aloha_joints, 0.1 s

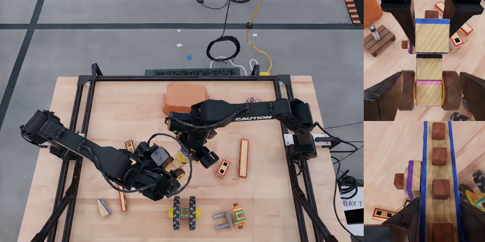R joints 0 116 107 -67 -16 144, -53 -16 175, -28 23 -93, -77 -63 7, 31. L joints -26 103 93 -56 -36 -60, -96 43 223, 37 -55 -75, -77 -63 9, 53. Camera -298 -4 1021, 41 1 -91, 0 -100 -1
[-0.458, 1.806, 1.625, -0.977, -0.620, -1.048, 0.67, 0.000, 2.022, 1.873, -1.177, -0.287, 2.515, 0.39]

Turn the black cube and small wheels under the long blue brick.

[-0.411, 1.838, 1.574, -0.860, -0.600, -0.985, 0.67, 0.000, 2.022, 1.872, -1.177, -0.287, 2.515, 0.00]
